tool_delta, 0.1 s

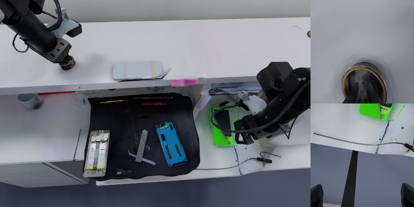R 301 468 202, 0 100 -1, 96 0 27, 82. L -274 360 406, 3 93 36, 85 16 -49, 8. Camera 570, 2 83 56, 100 -3 0

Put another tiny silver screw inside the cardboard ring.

R500500500500500500499 L502498473503505500499
